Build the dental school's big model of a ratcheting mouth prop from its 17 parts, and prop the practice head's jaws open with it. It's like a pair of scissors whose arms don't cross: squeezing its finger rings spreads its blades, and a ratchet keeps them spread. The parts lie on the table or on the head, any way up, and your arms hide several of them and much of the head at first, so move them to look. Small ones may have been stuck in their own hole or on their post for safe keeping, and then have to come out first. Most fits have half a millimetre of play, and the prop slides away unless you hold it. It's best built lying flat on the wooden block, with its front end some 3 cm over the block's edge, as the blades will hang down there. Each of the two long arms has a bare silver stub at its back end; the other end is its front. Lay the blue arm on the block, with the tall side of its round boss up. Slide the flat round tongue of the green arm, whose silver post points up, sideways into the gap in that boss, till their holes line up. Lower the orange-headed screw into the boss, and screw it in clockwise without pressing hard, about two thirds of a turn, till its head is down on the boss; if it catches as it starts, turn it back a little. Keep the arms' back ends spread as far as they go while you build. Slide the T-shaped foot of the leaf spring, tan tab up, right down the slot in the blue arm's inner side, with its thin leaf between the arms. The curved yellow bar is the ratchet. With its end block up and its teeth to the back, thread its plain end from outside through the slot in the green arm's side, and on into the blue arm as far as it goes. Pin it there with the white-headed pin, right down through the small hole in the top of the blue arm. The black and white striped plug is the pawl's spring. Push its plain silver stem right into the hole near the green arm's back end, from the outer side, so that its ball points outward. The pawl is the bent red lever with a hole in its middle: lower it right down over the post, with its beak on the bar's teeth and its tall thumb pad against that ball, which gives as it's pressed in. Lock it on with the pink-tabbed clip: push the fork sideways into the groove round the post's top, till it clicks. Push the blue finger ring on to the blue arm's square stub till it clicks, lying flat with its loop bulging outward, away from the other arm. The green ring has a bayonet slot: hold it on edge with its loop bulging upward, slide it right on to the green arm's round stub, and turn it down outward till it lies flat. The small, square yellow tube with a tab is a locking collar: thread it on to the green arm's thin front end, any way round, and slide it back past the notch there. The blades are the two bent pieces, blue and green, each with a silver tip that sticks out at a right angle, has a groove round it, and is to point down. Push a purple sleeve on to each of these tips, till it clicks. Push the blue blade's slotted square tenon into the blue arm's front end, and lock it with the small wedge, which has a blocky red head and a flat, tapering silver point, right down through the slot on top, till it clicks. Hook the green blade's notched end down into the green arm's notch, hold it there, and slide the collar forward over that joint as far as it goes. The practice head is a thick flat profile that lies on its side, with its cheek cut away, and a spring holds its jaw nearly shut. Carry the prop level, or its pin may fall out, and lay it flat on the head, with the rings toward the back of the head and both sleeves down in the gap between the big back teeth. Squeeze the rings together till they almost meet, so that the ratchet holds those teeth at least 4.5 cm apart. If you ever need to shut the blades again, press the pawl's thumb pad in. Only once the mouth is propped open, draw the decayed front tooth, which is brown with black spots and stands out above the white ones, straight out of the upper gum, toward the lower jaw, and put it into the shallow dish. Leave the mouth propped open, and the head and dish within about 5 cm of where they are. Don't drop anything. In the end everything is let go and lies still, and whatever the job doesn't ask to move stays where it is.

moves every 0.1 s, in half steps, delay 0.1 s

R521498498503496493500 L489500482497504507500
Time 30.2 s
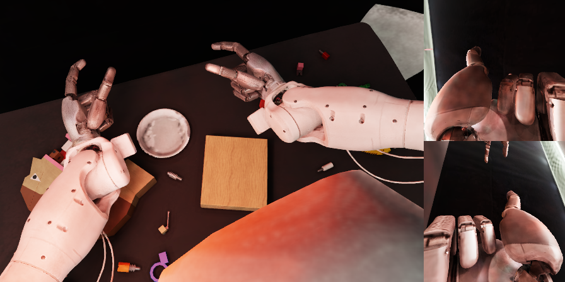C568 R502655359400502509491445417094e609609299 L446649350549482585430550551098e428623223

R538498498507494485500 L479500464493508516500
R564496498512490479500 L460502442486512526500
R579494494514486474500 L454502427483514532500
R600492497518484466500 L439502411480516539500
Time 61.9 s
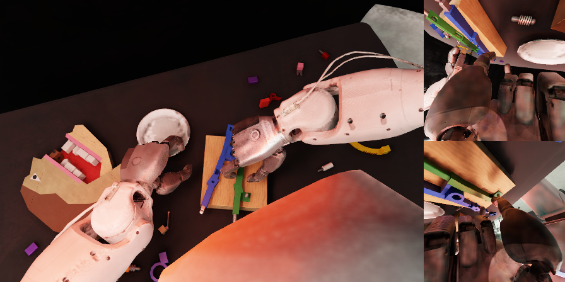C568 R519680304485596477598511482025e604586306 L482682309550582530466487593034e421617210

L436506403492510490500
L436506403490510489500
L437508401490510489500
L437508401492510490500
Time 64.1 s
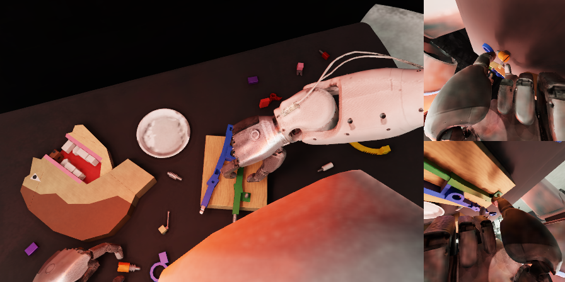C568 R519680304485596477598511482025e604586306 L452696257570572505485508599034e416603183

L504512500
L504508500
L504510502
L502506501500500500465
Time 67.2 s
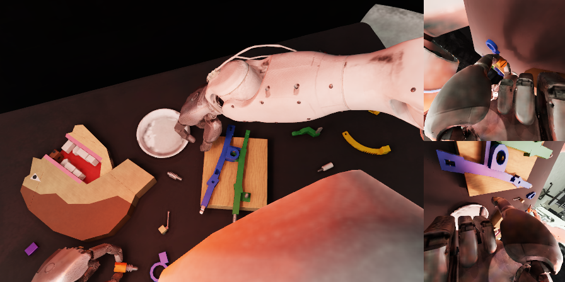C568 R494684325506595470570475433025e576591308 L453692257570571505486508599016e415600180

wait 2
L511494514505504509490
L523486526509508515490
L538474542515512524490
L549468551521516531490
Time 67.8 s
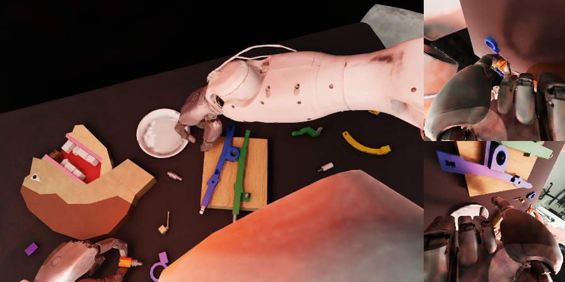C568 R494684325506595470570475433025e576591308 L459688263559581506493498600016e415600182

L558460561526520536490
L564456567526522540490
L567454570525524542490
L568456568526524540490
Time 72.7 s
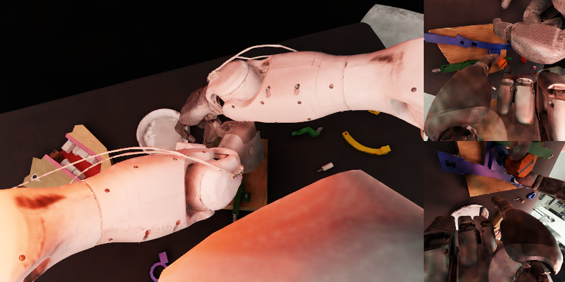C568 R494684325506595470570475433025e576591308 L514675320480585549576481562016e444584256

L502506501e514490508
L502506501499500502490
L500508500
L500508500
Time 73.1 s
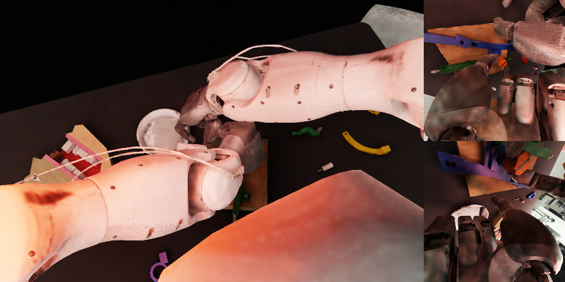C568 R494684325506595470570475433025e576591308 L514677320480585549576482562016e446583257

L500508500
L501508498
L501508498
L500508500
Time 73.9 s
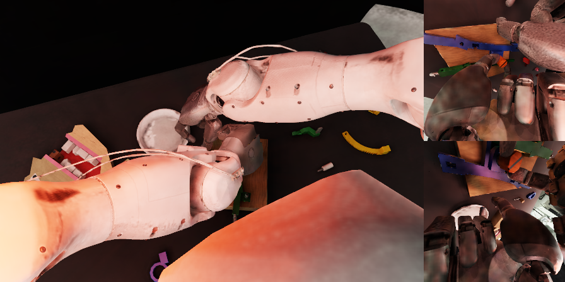C568 R494684325506595470570475433025e576591308 L514679320480585549576482562016e447584258

hold
L500500500499500502519
L500500500499500502519
L500500500500500500516
hold
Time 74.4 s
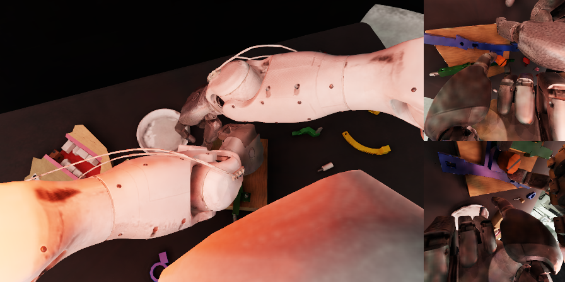C568 R494684325506595470570475433025e576591308 L514679320479585549576483562030e447583258

hold
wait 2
L504486491
L507472484
L496468480498498499500
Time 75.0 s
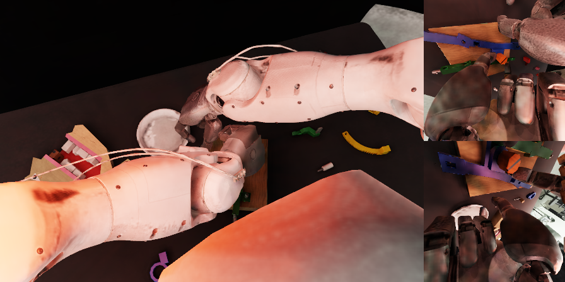C568 R494684325506595470570475433025e576591308 L515676318480585549576483562030e446582257

L486470478496496498500
L460476477495492496500
L439484475493490492500
L416486468490484489500
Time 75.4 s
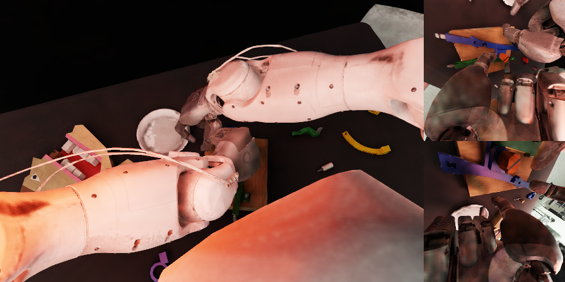C568 R494684325506595470570475433025e576591308 L507671312480588544573483567030e438577250

L401482462488480488500
L393480460487478485500
L389480459486478483500
L390482457484476482500
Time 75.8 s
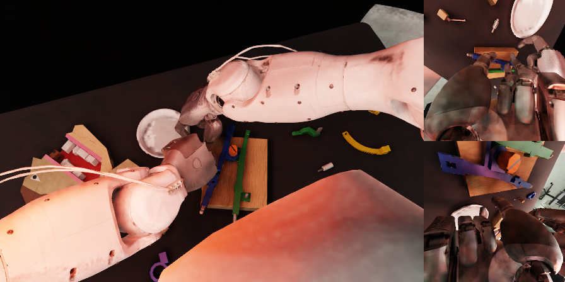C568 R494684325506595470570475433025e576591308 L485668303484593532560483578030e425574233

L390482457484476482500
L389484459483474479500
L389484459484470477500
L392488458483466475500e475528390
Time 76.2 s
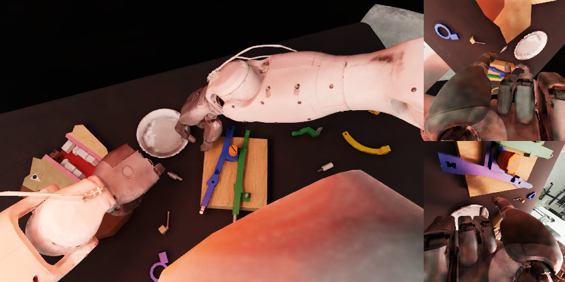C568 R494684325506595470570475433025e576591308 L461664294494598517540486590030e416574211

L392492458480462471500
L408500465481460469500
L426504471483458470500
L454512481486462474500
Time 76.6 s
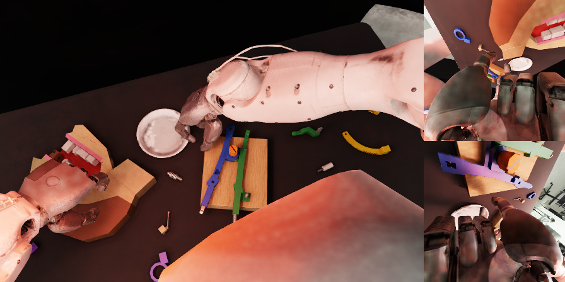C568 R494684325506595470570475433025e576591308 L442664286514599504509494599030e413579194

L475518491490466478500
L493520497492472483500
L503516499494480489500
L504508502498490495500
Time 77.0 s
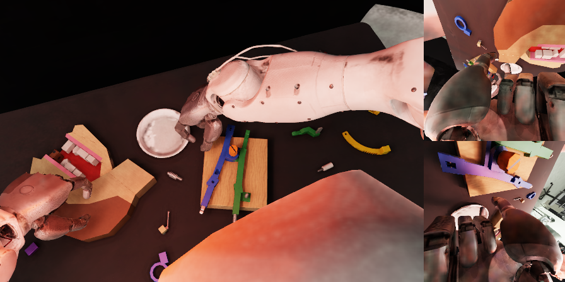C568 R494684325506595470570475433025e576591308 L439668285526597502488501599030e413582191

hold
hold
hold
R507492485506492501500
R515484472512486503500
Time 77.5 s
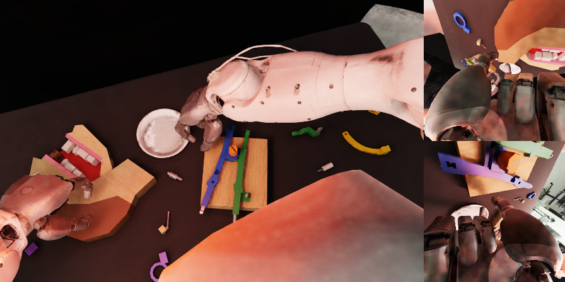C568 R495683322506596473573477435025e579588308 L439668285526596503487501599030e413582191

R526478461518480504500
R532478449523474504500
R538478436528468506500
R543478429530464507500
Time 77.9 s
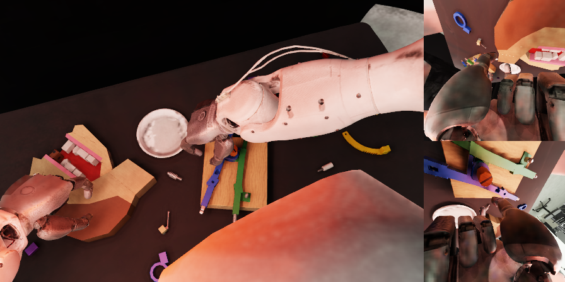C568 R501680311507599490584489447025e585583308 L439668285526596503487501599030e413582191

R545488426530462507500
R545500426532462508500
R541504429530464507500
R538504431526466505500
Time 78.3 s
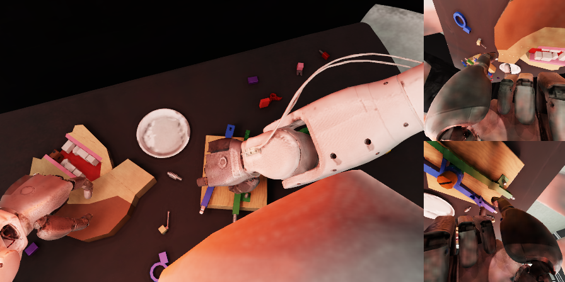C568 R511679295501599514596503472025e591577308 L439668285526596503487501599030e413582191

R531510446522472505500
R526514457518478504500
R515526476510488502500
R505536494504494502500
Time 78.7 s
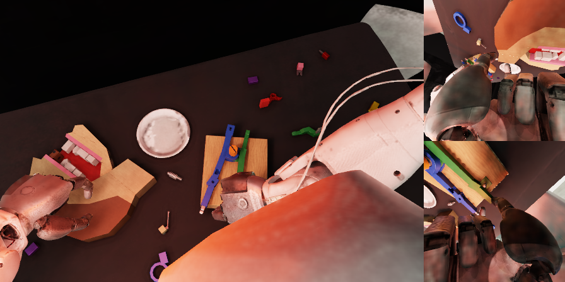C568 R516683287495596526599508489025e591578308 L439668285526596503487501599030e413582191

R500534500
R499530502e504534502
R499516502500500500473e509524500
R502506501500502500473
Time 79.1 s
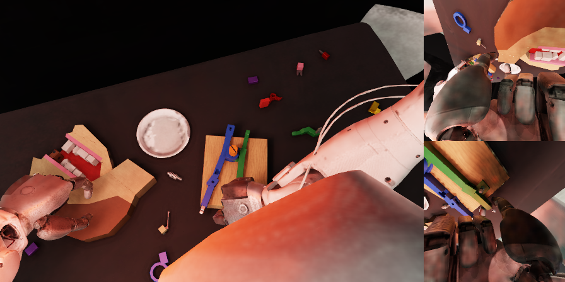C568 R516688287494596527599508490011e590582308 L439668285526596503487501599030e413582191

R500500500500500500492
R500500500500500500492
R502500501500500500492
R501500503
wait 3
L518500508
L536498517
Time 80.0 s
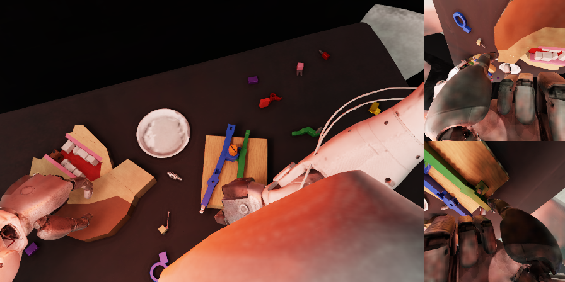C568 R516689287494596527599509490010e590583308 L441668286526596503487501599030e413582193

L556496526502498501500
L571496532
L590496539503498499500
L601496544504496500500
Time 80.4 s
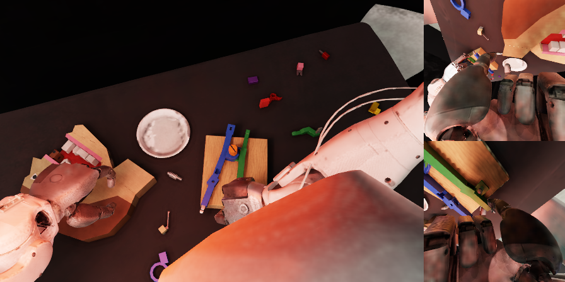C568 R516689287494596527599509490010e590583308 L456667293526596505484499599030e413580204

L605496545
L606496546502498501500
L608496547504496502500
L609496545
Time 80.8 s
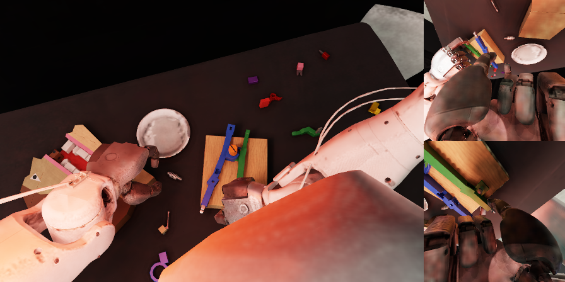C568 R516689287494596527599509490010e590583308 L478666303525596509481496598030e418579223

L607496544503498499500
L605496545504496500500
L594498540
L581498535502498501500
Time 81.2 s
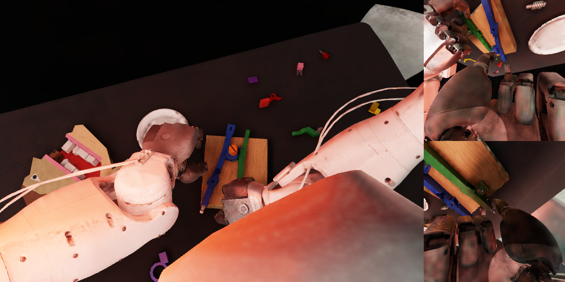C568 R516689287494596527599509490010e590583308 L500665313525596511478494597030e429580241

L565514527
L555532523502498501500e570482565
L543538517e570478558
L535532516
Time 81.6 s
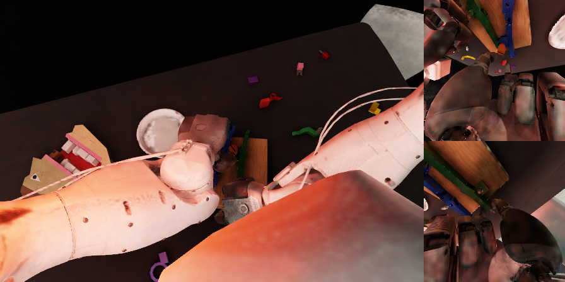C568 R516689287494596527599509490010e590583308 L512671319524596513476493597030e440580253

L517520506
L504506500e510494507
Le507490503
hold
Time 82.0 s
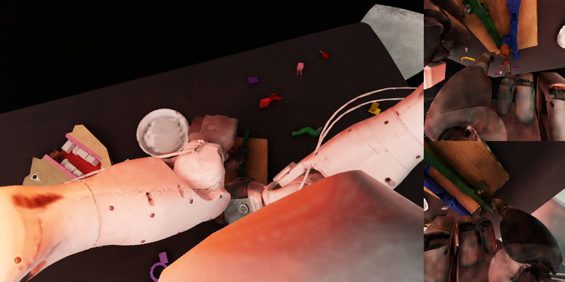C568 R516689287494596527599509490010e590583308 L514672319524596513477493597030e444580256

hold
hold
L500516500
L499532502
L502536501
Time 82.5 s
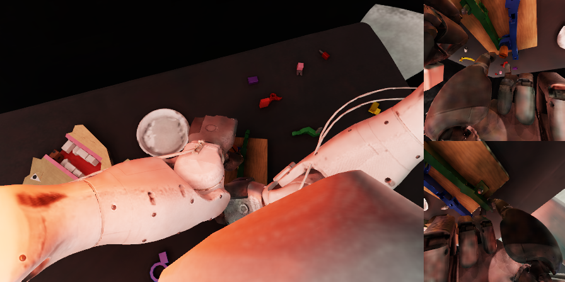C568 R516689287494596527599509490010e590583308 L514676319524596513477493597030e446581257

L503534499e531498519
L501520498500500500469e528488515
L502502501502500501469
L500500500500500500487
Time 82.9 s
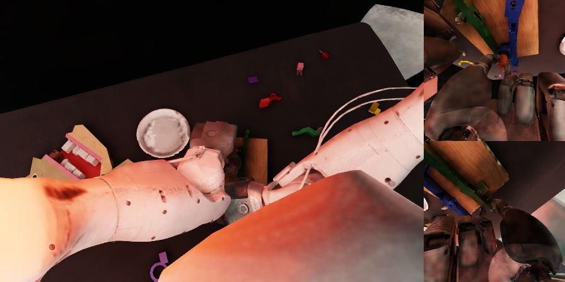C568 R516689287494596527599509490010e590583308 L514680319524596513476493597016e449582259

L499500502500500500487
L500500500500500500487
L500500500500508500490
L500502500500518500490
L500502500500528500490
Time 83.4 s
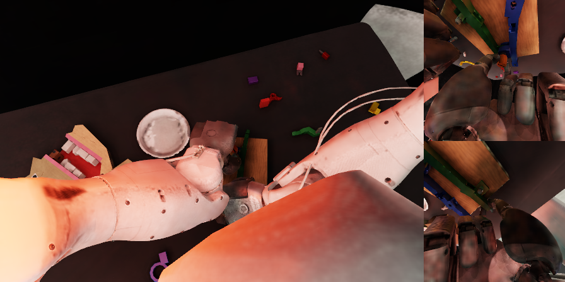C568 R516689287494596527599509490010e590583308 L514680319525596512483492598016e449581259

L498500499500536500490e501488498
L496500500500546500490e500488500
L497500501499552502490
L497500501499554502490
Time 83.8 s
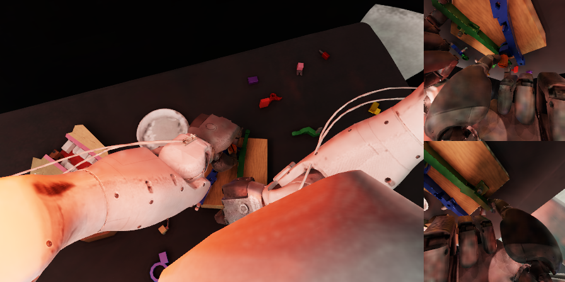C568 R516689287494596527599509490010e590583308 L514680319528596501522493597013e449581259

L497502501500556500490
L497502501500548500490
L500502500500540500490
L500502500500530500490
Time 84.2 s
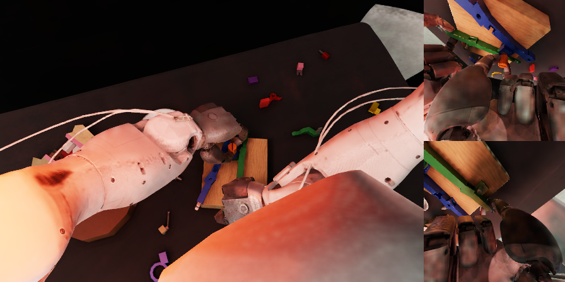C568 R516689287494596527599509490010e590583308 L514680320527596492551492585013e451583260

L500502500499522502490
L500502500499510502490
Le491510496
Le489510495
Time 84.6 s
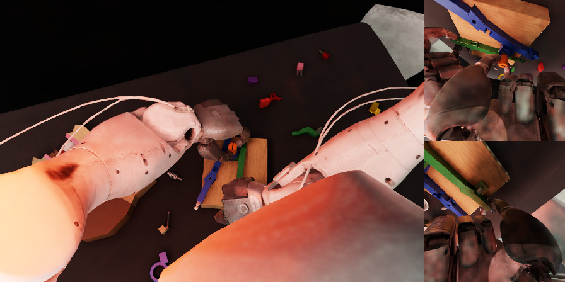C568 R516689287494596527599509490010e590583308 L514680320526596490559493580013e452584261

hold
hold
hold
L497502501500500500519
L497500501500500500519
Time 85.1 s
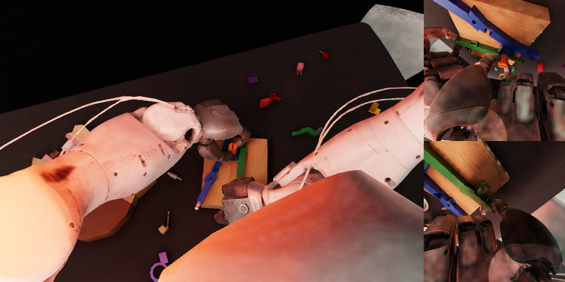C568 R516689287494596527599509490010e590583308 L514680320526596490559493580014e451585260

L498500499500500500514
hold
hold
hold
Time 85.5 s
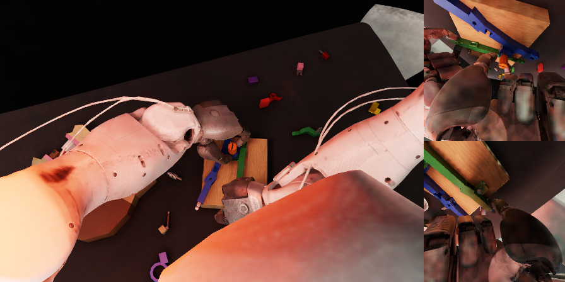C568 R516689287494596527599509490010e590583308 L514680320526596490559493580027e451585260

hold
L501500503500492500500
L501502503500484500500
L499502502500476500500
L497502501500468500500
L497500501500458500500
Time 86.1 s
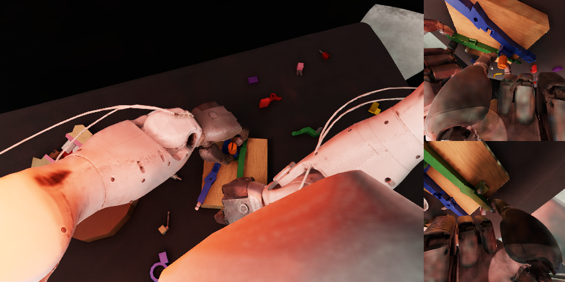C568 R516689287494596527599509490010e590583308 L514681320527596494544493590027e449584259

L500498500500452500500
L500498500500450500500
L500498500500450500500
L500498500501456498500
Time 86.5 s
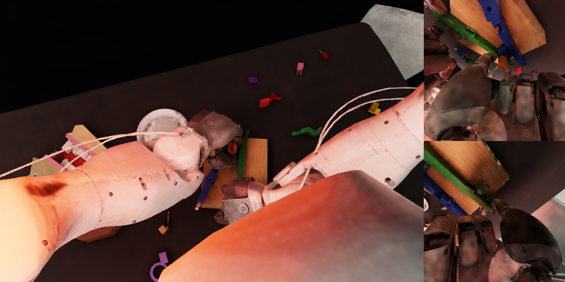C568 R516689287494596527599509490010e590583308 L513681320527596505508493599027e447583258

L501500498501464498500
L501502498500474500500
L503500499500480500500
L503500499500490500472
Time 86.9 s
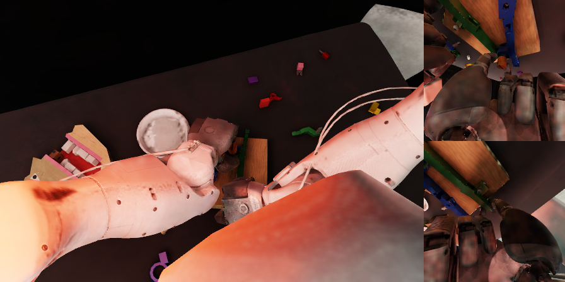C568 R516689287494596527599509490010e590583308 L513681320525596511486492599027e447583258

L503500499500498500472
L500500500500500500487
L500500500500500500487
L500500500500500500487
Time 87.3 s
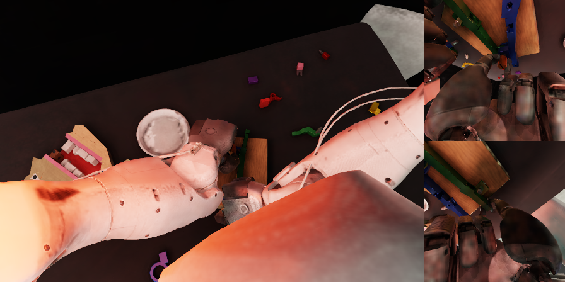C568 R516689287494596527599509490010e590583308 L514681320526596511486492599016e448583258

L500500500500508500490
L500502500500516500490
L500502500500526500490e504488502
L500502500500532500490e504490502
L500500500500540500490
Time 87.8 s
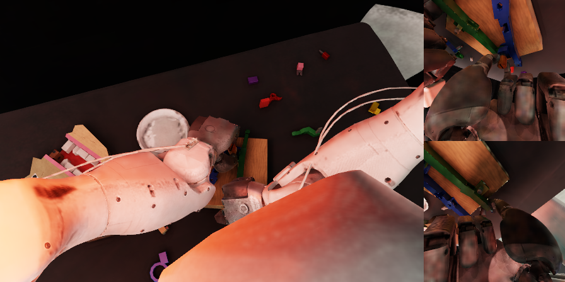C568 R516689287494596527599508490010e590583308 L514681320527596507503492600016e448582258

L498502499500548500490
L498502499500550500490
L497502501499548502490
L497502501499542502490
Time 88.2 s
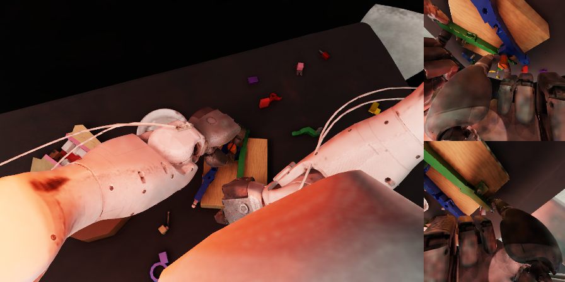C568 R516689287494596527599509490010e590583308 L514681320528596496540492592014e449583259

L497502501500536500490
L497502503500526500490
L497502503501518503491
L497500503501508503492
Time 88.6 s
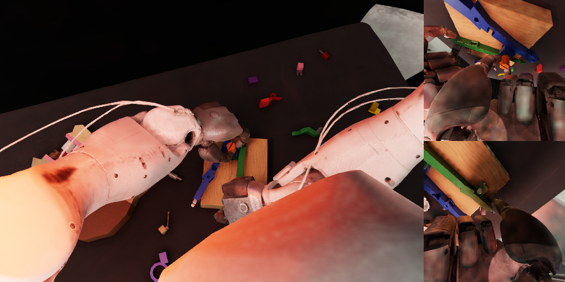C568 R516688287494596527599509490010e590583308 L514681319526596489559493580008e451586260

R500500496 L498500505502500501495e495508498
R500500496 L497500507500498500495e493508497
R500500496 L495500506
R500500496 L496500505
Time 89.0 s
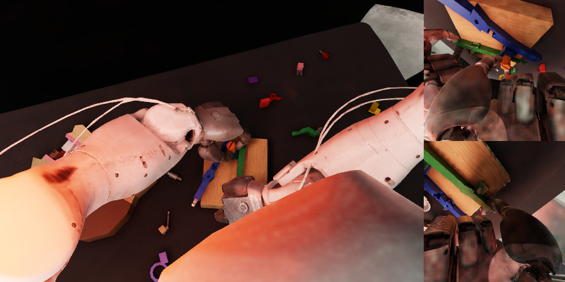C568 R516688288494596528599509490010e590583308 L514681319526596488560494580007e451586260

R500500496 L498498505
R501500494 L497498507
R501500494 L495500506
R500500496 L496500505
R500502496 L498500505
R501502494 L498498505
R501500494 L498498505
R501500494 L496500505
R501500494 L495498511502488501496
R501500494 L495494515502480501496
R501500494 L493494515502468501496
R501502494 L494496513504458502497
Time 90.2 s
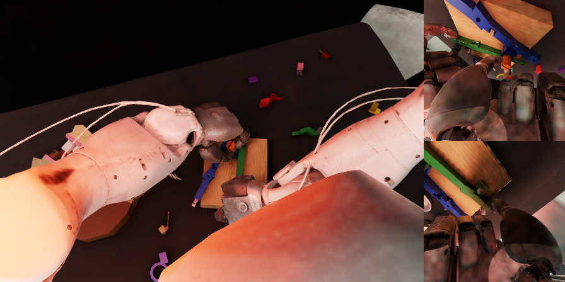C568 R516688288494596528599509489010e590583308 L514681319527596492546494589005e449585259

R501502494 L492496512504456502498
R501502492 L493496510503456499500
R502502490 L493496510503454499500
R502502490 L493496510502454501500
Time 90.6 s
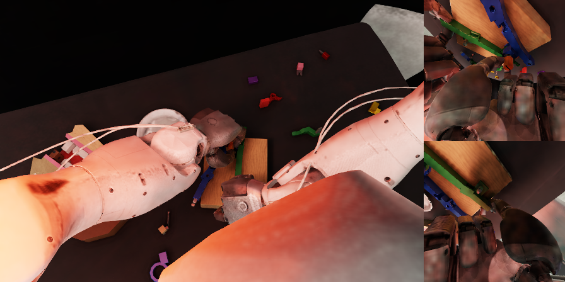C568 R516688288494596528599509489010e590583308 L515681319528596500519494598000e447584258

R502502490 L491494509502456501500
R502502490 L491494509504458502500
R504502491 L494496508502468501500
R503502493 L497498507502476501500
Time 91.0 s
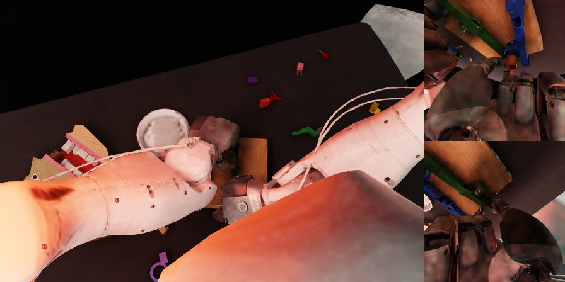C568 R515688288494596528599510490010e590583308 L514681320526596509491494599000e447583258

R503502493 L496498505502486501500
R503502493 L497498503
R502502495 L496500505500506500500
R502504495 L496500505500514500500
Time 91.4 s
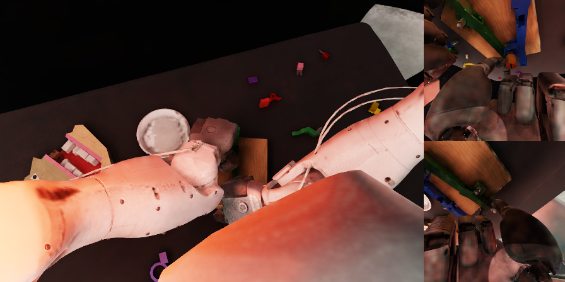C568 R516688288494596528599509490010e590583308 L514681321526596510488493599000e447583258

R502502495 L495500502502524501500
R502502495 L494500504502530501500e504490502
R502502495 L494502504500538500500e505492502
R502502495 L493502506502546501500
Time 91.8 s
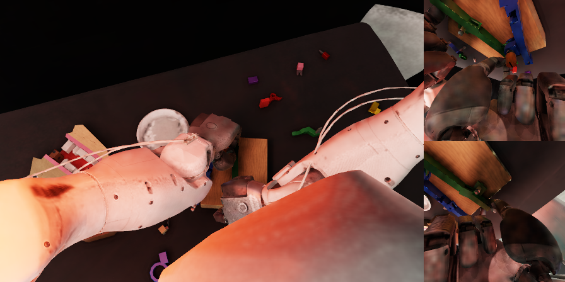C568 R516688288494596528599509490010e590583308 L515681320529596503513493599000e448583258

R504502495 L492502507501548503500
R502502495 L490502507501546503500
R502502495 L490502507501540503500
R503502493 L492502507501534503500
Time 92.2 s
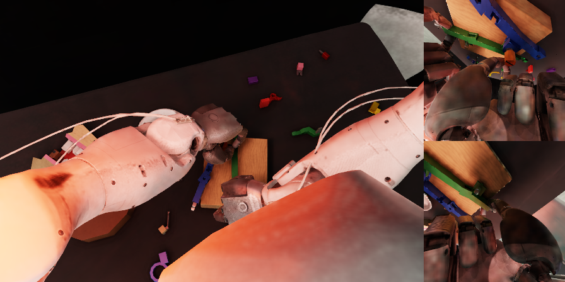C568 R515688288494596528599510490010e590583308 L515681320528596493548493588000e450584259

R503504493 L492502507502524501500
R503504493 L492500507502516501500
R503502493 L491500509501506503500
R504502491 L493502510e493508497
